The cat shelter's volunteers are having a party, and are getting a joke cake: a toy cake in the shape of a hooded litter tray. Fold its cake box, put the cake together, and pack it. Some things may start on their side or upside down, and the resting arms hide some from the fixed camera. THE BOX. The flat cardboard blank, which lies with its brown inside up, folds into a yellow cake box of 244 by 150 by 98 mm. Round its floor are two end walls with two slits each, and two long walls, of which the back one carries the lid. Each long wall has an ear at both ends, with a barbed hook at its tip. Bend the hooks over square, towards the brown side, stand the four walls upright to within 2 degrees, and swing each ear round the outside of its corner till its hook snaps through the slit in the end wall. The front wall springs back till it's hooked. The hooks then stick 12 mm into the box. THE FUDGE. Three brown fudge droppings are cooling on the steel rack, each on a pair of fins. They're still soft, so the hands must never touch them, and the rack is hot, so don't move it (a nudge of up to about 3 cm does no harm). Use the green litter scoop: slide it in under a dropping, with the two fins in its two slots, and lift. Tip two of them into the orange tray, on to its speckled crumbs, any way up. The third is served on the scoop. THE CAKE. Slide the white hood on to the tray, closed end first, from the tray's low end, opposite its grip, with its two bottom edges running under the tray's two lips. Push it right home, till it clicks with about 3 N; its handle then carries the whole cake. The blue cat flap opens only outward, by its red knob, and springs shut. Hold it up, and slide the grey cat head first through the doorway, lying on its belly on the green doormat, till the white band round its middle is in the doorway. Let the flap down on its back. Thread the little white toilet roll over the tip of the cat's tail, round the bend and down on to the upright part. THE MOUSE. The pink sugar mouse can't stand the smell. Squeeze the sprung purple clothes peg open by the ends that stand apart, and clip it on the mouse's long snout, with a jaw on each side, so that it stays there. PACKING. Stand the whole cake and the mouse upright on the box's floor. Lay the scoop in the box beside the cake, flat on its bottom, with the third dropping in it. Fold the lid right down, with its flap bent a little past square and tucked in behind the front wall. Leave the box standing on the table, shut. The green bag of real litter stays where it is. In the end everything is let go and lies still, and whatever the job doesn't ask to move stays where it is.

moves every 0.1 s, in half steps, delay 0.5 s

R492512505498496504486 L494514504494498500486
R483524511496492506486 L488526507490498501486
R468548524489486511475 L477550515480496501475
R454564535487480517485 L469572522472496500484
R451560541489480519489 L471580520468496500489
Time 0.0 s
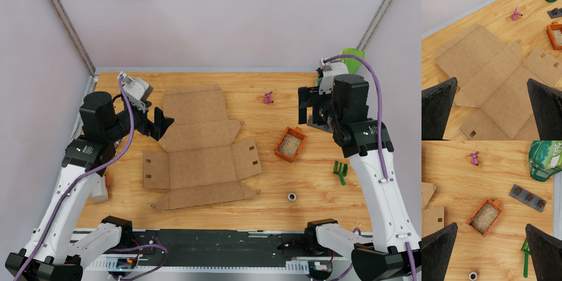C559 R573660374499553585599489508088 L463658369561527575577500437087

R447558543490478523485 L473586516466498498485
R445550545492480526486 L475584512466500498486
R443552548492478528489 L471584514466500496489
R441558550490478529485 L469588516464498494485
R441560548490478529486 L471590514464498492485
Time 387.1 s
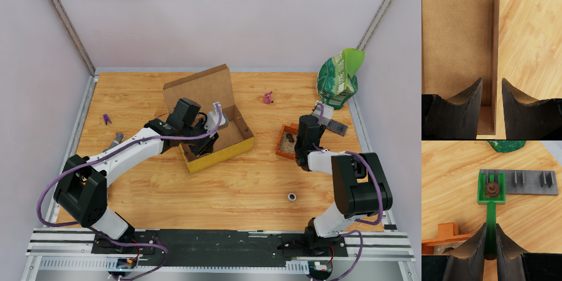C559 R593722394546538580587499451013 L498706365566571526542495409023

R498488494
R498488494
R498488496
R498488496
R498488496
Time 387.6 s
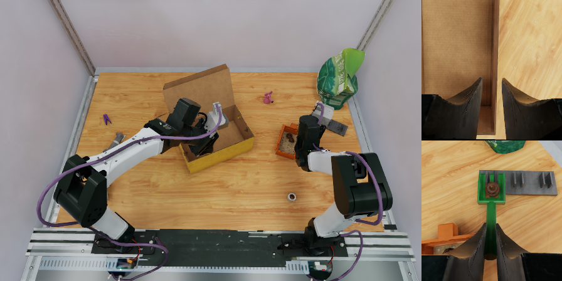C559 R593722394547538580587499450013 L498706365566571526542495409023

R498488496
R499474486504498498490 L488494497500494498500
R501460478504494498490 L476486494502490498500
R502440464502488498490 L455474487504482496500
R501434454496480500490 L437460482508474495500
R497450450490476499490 L433456484508470495500
R494464441484470499490 L425456487508466495500
R484482437478464497490 L419462485506462496500
R476496436474462496490 L417476483502462498500
R464500438474458496490 L411474478500460498500
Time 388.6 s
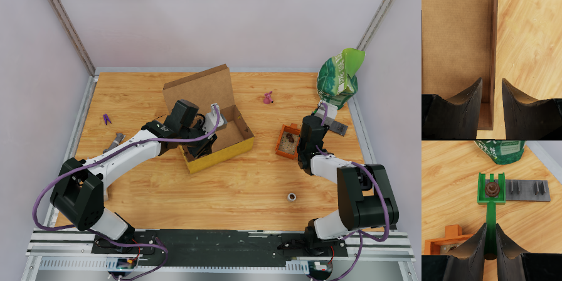C559 R592710392544531585589502454012 L494704363566570529545496411023

R456504437474456496490 L411470480502460498500
R454508443476458496490 L415476480500462498500
R446504440478454497490 L413476478500462498500
R440500440480450499490 L411478476500460496500
R447502452482458499490 L425490479498466498500
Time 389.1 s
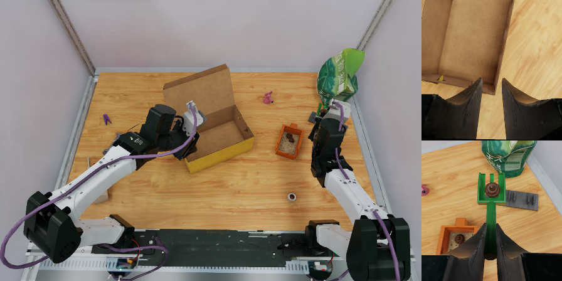C559 R592696382530529591595501468012 L482693360562562547560500420023

R439498450482454499490 L439496482496472500500
R429492449484450499490 L453502487494476500500
R438490460488458499490 L464512494492482501500
R429492455488454499490 L474512496494486502500
R419494451488450499490 L484512499496490502500
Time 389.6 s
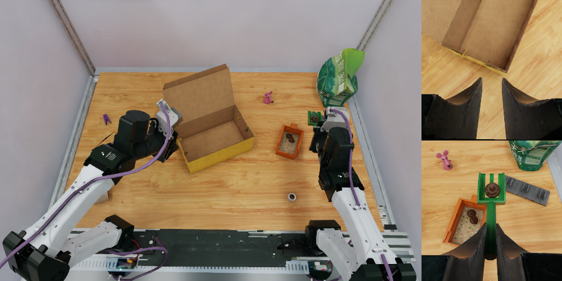C559 R584693372511533594599497489013 L469685357555557561574501433023

R430496459488456501490 L488512499496492502500
R425498455488454501490 L490512499496494502500
R421500453488452501490 L490512499496494502500
R428498459490458501490 L490512499496494502500
R421498457492454501490 L490510501498494502500
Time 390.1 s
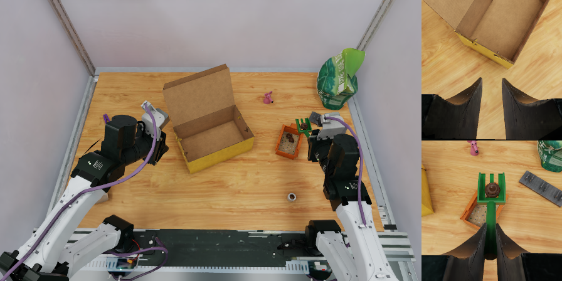C559 R576690364492537593599495511013 L463683354550556566580499440023

R419500455492454499490 L490510501498494502500
R426500461492458499490 L492510501498494502500
R421502457492456501490 L492510501498494502500
R420502459492456501490 L492510501498494502500
R428502463494462502490 L492510501498494502500
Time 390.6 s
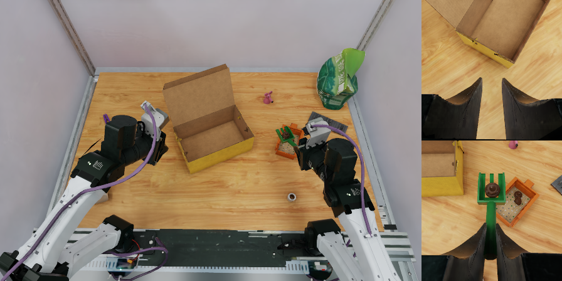C559 R563691357469541586593495537013 L463683354550556566580499440023

R418508461494458502490 L492510501498494502500
R418516463492458499490 L492510499
R424518467492462499490 L494508500
R420524469492460499490 L494508500
R418528473494462502490 L496508500
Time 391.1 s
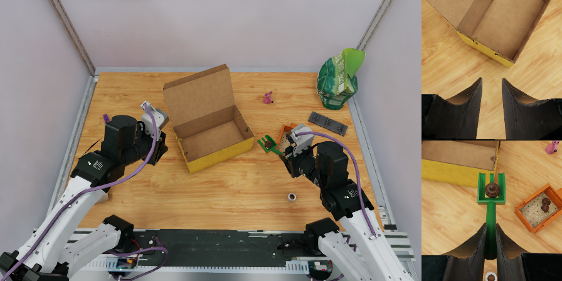C559 R549692350449543574581495559013 L462683354549556566581500441023

R416528472496462502490 L496508500
R410538472496460502490 L496508500
R409540476496462504490 L494508500
R407538478498462504490 L494508500
R407542482498462504490 L496508500
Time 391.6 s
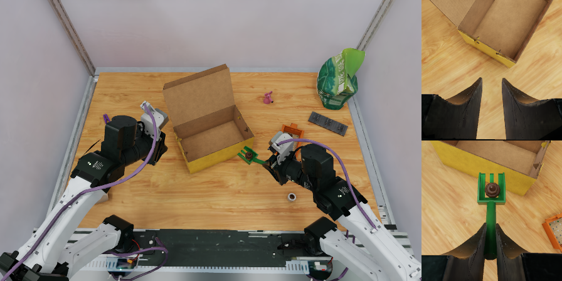C559 R536695344435546560566496575013 L462683355548557567581500442023

R407542484498464506490 L498506500
R409544486499466508490 L498506500
R431530487499474508490 L496504500
R439526490501476508490 L496504500
R442516494501480510490 L498504500
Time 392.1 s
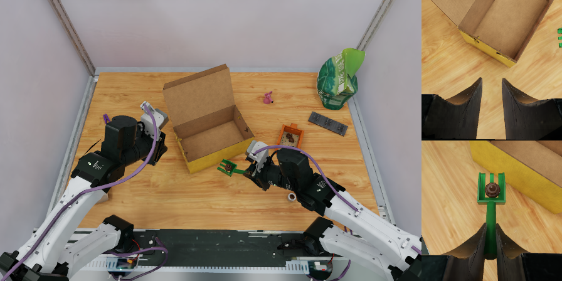C559 R522703340425549545550497586013 L462683355548557567581500442023

R442524494499480508490 L498504500
R448530491498480506490
R457522489500482506490 L498504500
R463512490499484508490
R469510488499484508490
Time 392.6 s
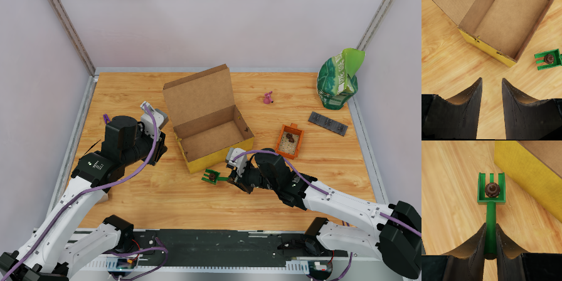C559 R510712339421551533538498592013 L462684355548557567582500442023

R473510488498486506490
R475514486496486504490
R475516486496486502490
R475518486496486502490
R477512486496488504490
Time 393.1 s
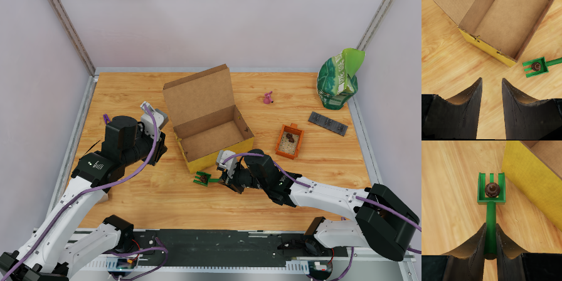C559 R504717340418550529533498595013 L462684354547557567582500442023

R479504487498488504490
R483498487498490506490
R485498487496490504490
R487500487496490504490
R489502487496490504490
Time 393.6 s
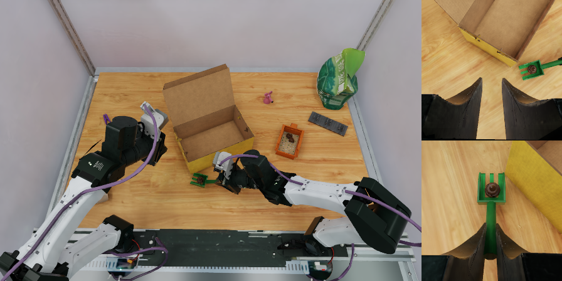C559 R501720340418550527530498595013 L461684355547557567582500443023

R489502487496490504490
R489502487496490502490
R491504487494490502490
R491506487494492502490
R491506487494492502490
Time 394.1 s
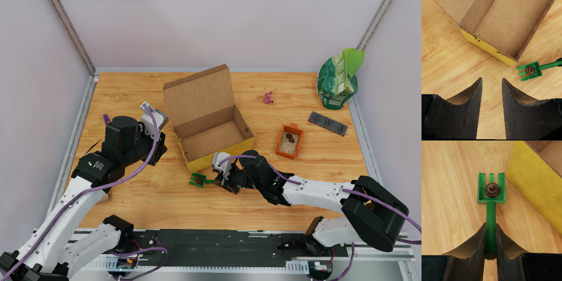C559 R500720340417549527529498596013 L461684354547557567582500443023

R491506487494492502490
R491506487494492502490
R491504487494492502490
R491504487494492502490
R491504487494492502490
R491504487494492502490
R491506487494492502490
R491504489496492502490
R492500493498494502490
R494496496
R494494498
R494496498
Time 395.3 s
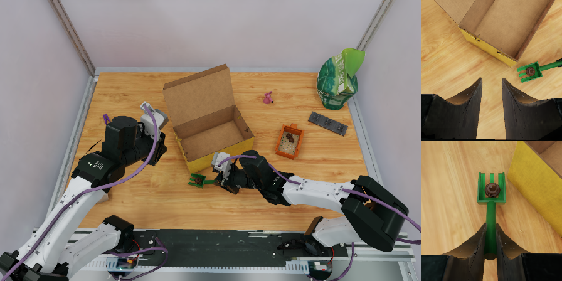C559 R500720339416549525528498596013 L461684354547557567582500443023

R494496498
R494496498
R494496498
R496502498
R496506498
R498518498498498500490
R500526498
R502528498
R504528496
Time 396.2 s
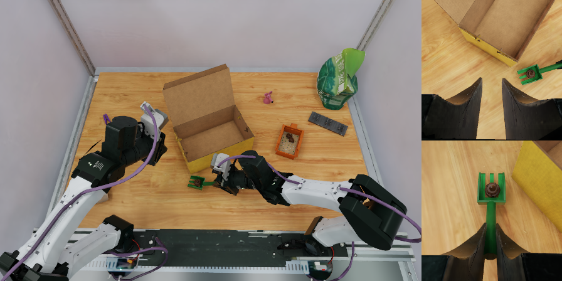C559 R499720338416549523526500597013 L461684354547557567582500443023

R506526496498500498490
R506524496
R506526496
R506526496
R506522496
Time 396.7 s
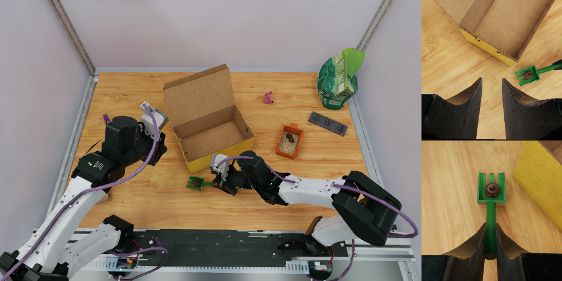C559 R498723339416549522525500597013 L461684354547557567582500443023

R506518496
R506514496
R506512496
R508512495498500498514
R508512495498500496513
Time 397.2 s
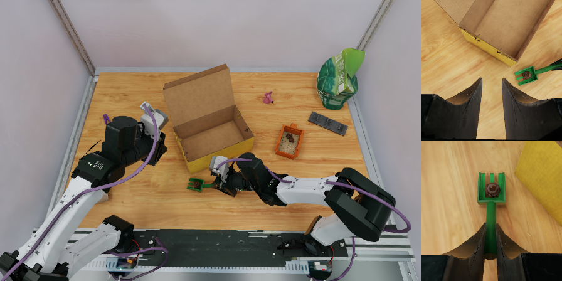C559 R498726339416549522525500597013 L461684354547557567582500443023

R508512495498500496512
R510514493
R510514493
R510514495
R510514495
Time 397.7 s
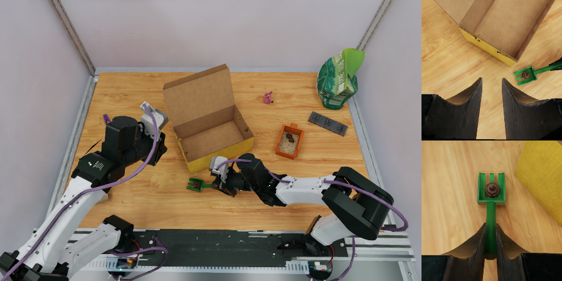C559 R498726339415548522525500597024 L461684354547557567582500443023

R510514493
R510514493
R510514493
R510514495
R510514493
R510514493
R510514493
R510514493
R510514495
R508512495
R506508496
R506508496
R504508496
R504506498
R504506498
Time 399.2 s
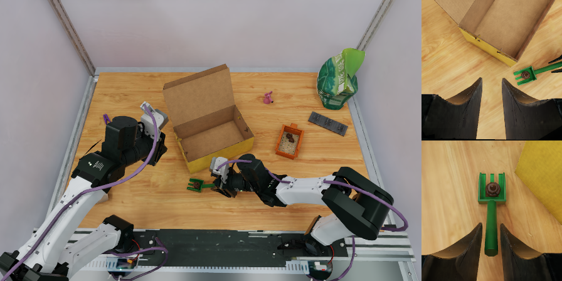C559 R499727339416549522525500597024 L461684354547557567582500443023

R504506498
R504506498
R504506498
R504506498
R504506498
R504506498
R504506498
R504504498
R504504498
R502504500
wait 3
R506494498 L486498499500494500500
R512488497 L474498496500490500500
R524474494 L444498494498476500500
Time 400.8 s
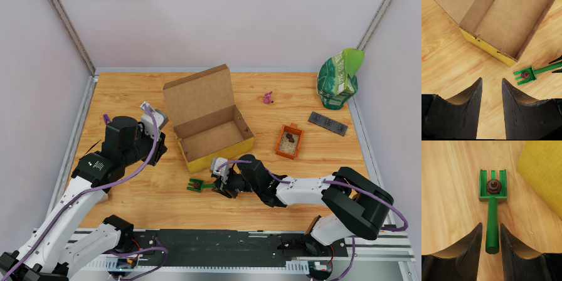C559 R499728338416550522525500597024 L461684354547557567582500443023

R535458492 L420498493498464500500
R528462494 L432502494496468500500
R530468496 L429506489496464500500
R532480494 L425510489494462500500
R531488492494500496500 L430512491494466502500
R522486495494500494500 L418506491494462502500
R512494499493500491500 L418506491494462500500
R506498500491500489500 L428506491494466500500
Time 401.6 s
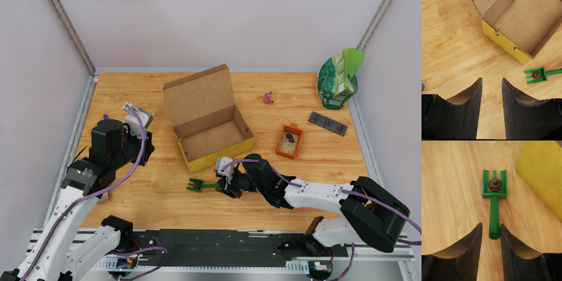C559 R503721337415548522525499597024 L451682354536556575590500457023

R497486508489502483500 L425502489496464500500
R491478511487504477500 L427498487498464500500
R491482511489504477500 L437498490498470500500
R497490510488506469505 L432496492498468498500
R502500502486506465506 L442494492498474498500
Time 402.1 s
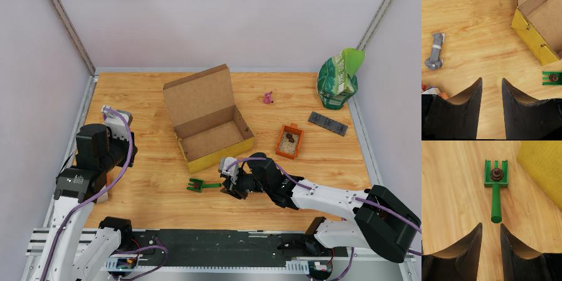C559 R507722335418553520525501597024 L436683353517557580598500479023

R502498502486506465505 L444492494500476498500
R504496504492506473500 L462492498500484500500
R508498503490506467500 L474488500502490500500
R506496502488506463500 L480488501502494500500
R502492504490504465500 L480486501502494500500
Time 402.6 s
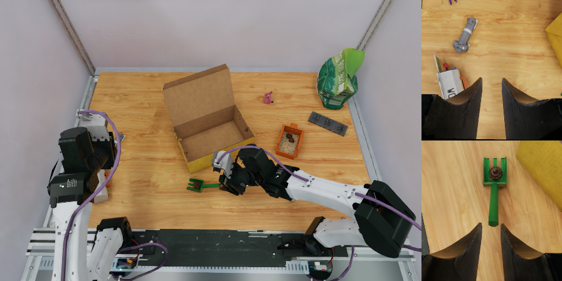C559 R505719336426565516526505596029 L421683350496559581600500505023

R504490504490504461500 L486486503
R512494499489504453500 L496486506
R508492501488502445500 L502484506
R510492499488502441500 L502484506
R518494497488500437500 L502484506
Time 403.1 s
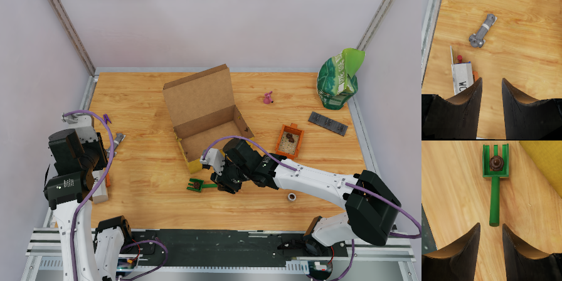C559 R504719336438577513527506596030 L414684349487559580598499517023

R528494494488500435500 L502484506
R531492492490498435500 L502484506
R535490490492498437500 L502484504
R537488490493498447500 L502484506
R537488490495498456500 L502484504
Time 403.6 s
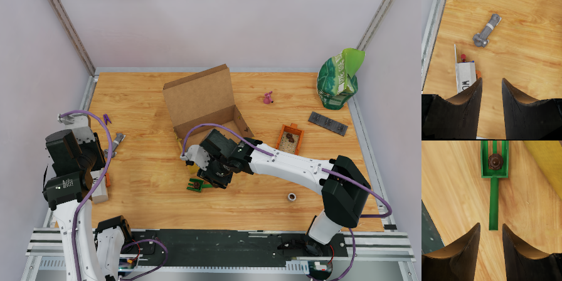C559 R500717338459591507528505596030 L413684349485559579598499519023

R537488492498500468500 L500484504
R530488494499502478500 L500484504
R524488496501502486500 L500484504
R518488499501502490500 L502484504
R512490501501502492500 L502484504
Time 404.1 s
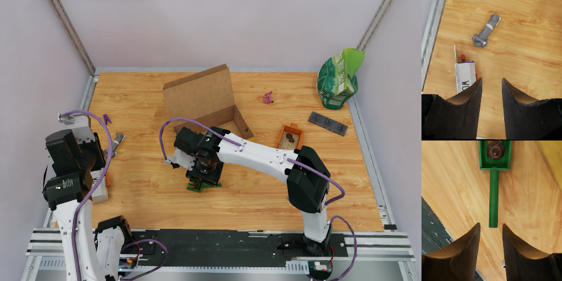C559 R499716338487599501525502597030 L413684349486559580598499519023

R510490501501502492500 L500486504
R510490501502502494500 L500492504
R508490503502502494500 L500492502
R508490501502502494500 L500492502
R508492501502502494500 L500492502
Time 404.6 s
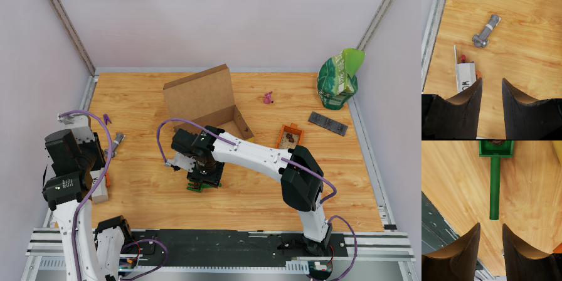C559 R502716337496600499525502597030 L413683349486558580598499518023

R508492501502502494500 L502492504
R508492501502502494500 L500492504
R508492501502502494500 L500494502
R508492501500502494500 L500494502
R508492501 L500494502
R506494500 L500494502
R506496500 L500496502
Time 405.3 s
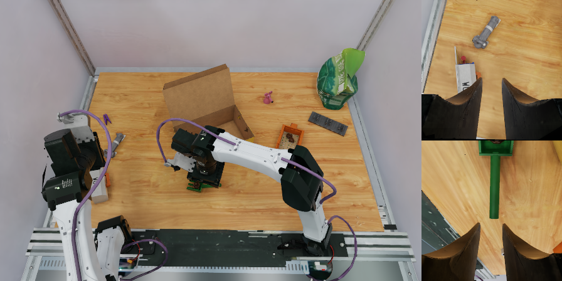C559 R502716337496600500525501597030 L413682349486558580598499518023

R504498500 L500496502
R504498502 L500496502
L500496502
L500496502
L500496502
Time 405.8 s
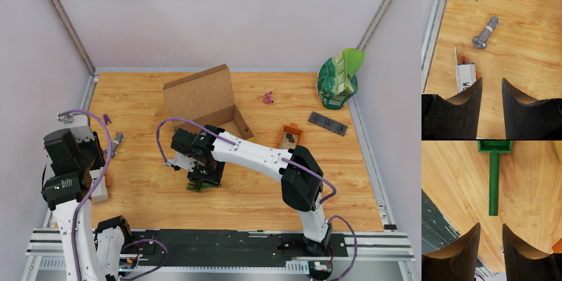C559 R503715337498600500525501597030 L413682349486558580598499518023

L500496502
hold
hold
hold
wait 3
R498506500
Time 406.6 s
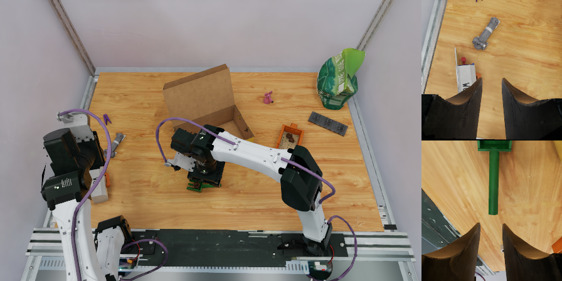C559 R503715337499600500525501597030 L413682349486558581598499517023

R500512500
R500526500500504500500
R500540500
R502550498
R500556500
R496550502
R494544504
R494536502
R496534502
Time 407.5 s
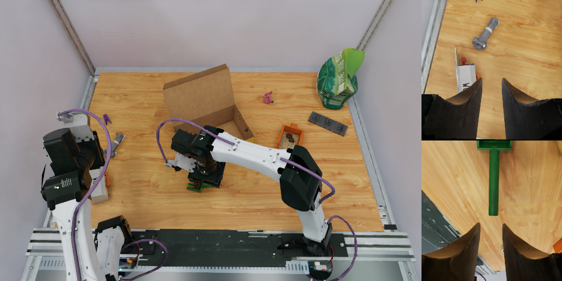C559 R504718336500600499526501597030 L413682349486558581598499517023

R498530502
R500528500
R500522500
R500518498
R500512500
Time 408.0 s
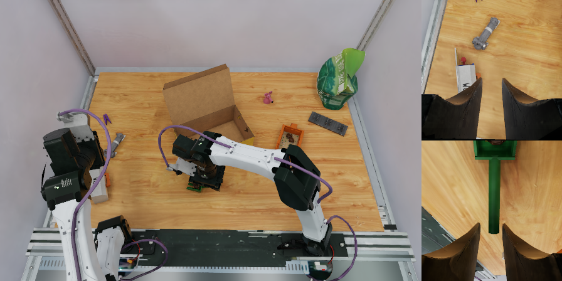C559 R504723336500600499526501597030 L413682349486558581598499517023

R502508498
R502508498500502500470
R502508498500502500470
R502508498500502500480
R502508498500502500488
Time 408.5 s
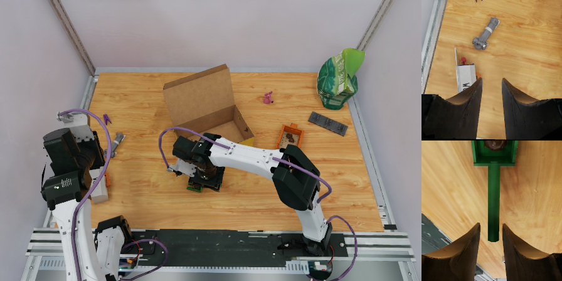C559 R503725337500600500526501597030 L413682349486558581598499517023

R502508498500502500488
R502508498500502500488
R502508500
R502508498
R502504498
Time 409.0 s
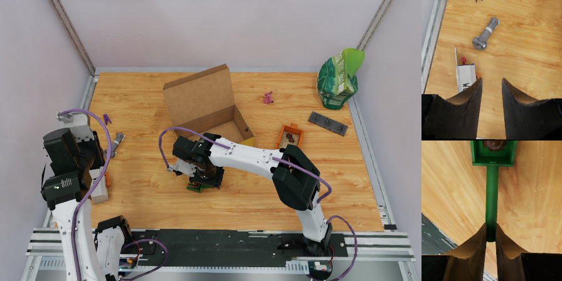C559 R503725337500600500526501596012 L413682349486558581598499517023

R502500498
R502492500
R502484500
R502482500
R500478500
R498480500
R498480502
R498484502
R498484502
R496484502
R496484502
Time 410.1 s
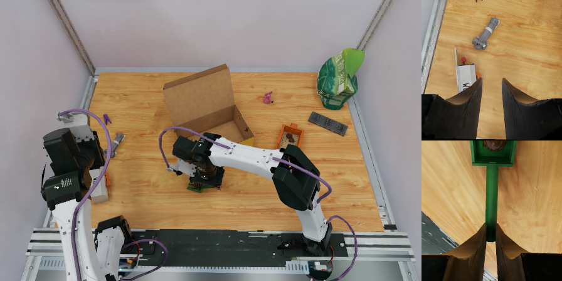C559 R504724336500600499527501596012 L413682349486558581598499517023

R496484502
R496486502
R496486502
R498486504
R498488502
R498488502
R498488502
R498488502
R498488502
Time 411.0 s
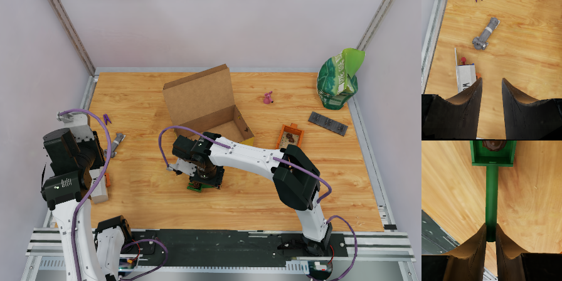C559 R504724336500600499527501596013 L413682349486558581598499517023

R498488502
R498488502
R498488502
R498488502
R498490502
R498492500
R498492500
R498494500
R500494502
R500494500
R500494500
R500494500
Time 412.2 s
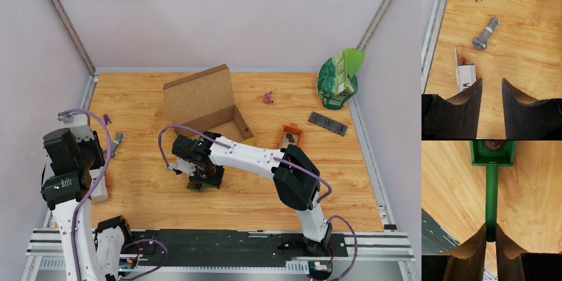C559 R503723336500600499527501596012 L413682349486558581598499517023

R500494500
R500494500
R500494500
R500494500
R500496500
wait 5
R500490500
R500478500
R500466500
R500458500
R508456499502496500490
R518456497502494500490
R534434498504486502490
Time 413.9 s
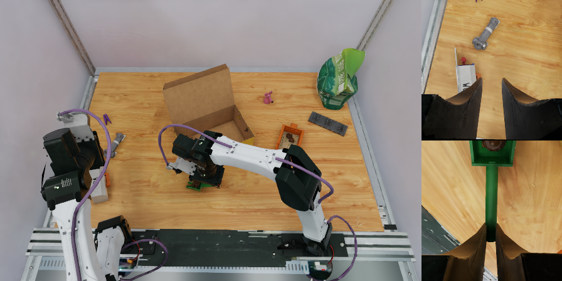C559 R503722337499600500527500596012 L413682349486558581598499517023

R546414501504478504490
R557398516508468507490
R564394532509462509490
R568408557509456509490
R567424575510448507490
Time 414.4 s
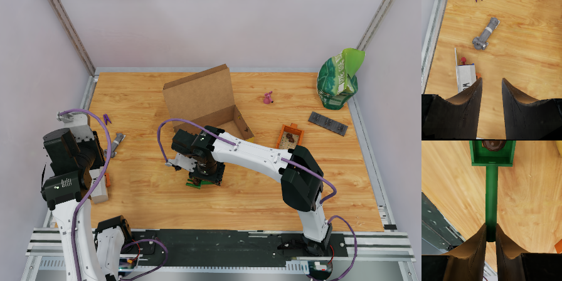C559 R504715336498600501527500596012 L413682349486558581598499517023

R557450584510446507490
R544468587510444507490
R527482572506448506490
R513492573505450508490
R505500580505450510490
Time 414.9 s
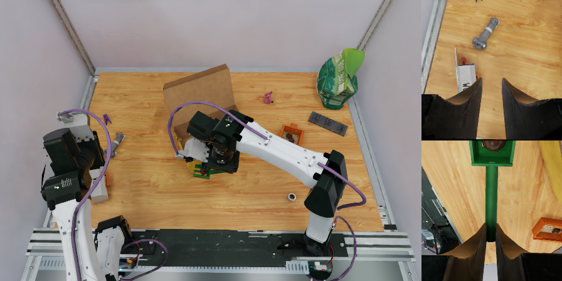C559 R514696341491599506511495599012 L413682349486558581598499517023

R499512578503454510490
R490530586501458510490
R480546591501460510490
R472552588501464512490
R468560590501468512490
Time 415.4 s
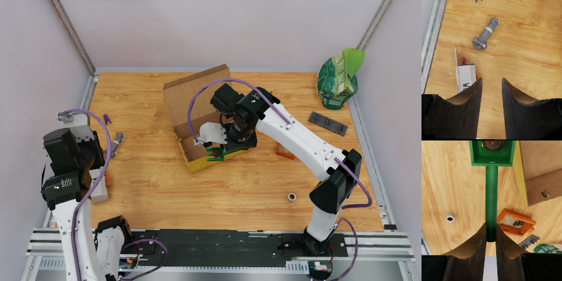C559 R524688356486598510487488598012 L413682349486558581598499517023

R466564590503470512490
R465554574503474512490
R466560560499480510490
R469562546495484508490
R470568536490488501490
